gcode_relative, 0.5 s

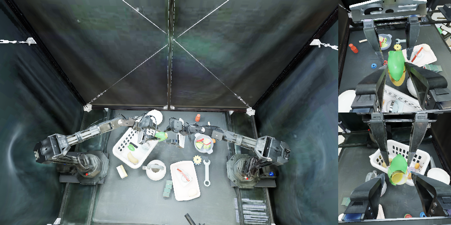R 123 19 277, 0 87 -49, 100 -2 -4, 53. L 125 49 289, -10 -85 -51, -99 10 3, 33. Camera -228 1 1248, 45 0 -89, 2 -100 1

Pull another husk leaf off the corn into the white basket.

T1 G91 G1 X0.2 Y0.7 Z2.6 A0.0 B0.0 C0.0 S54.4
T2 G91 G1 X0.0 Y0.0 Z0.0 A0.0 B0.0 C0.0 S0.0
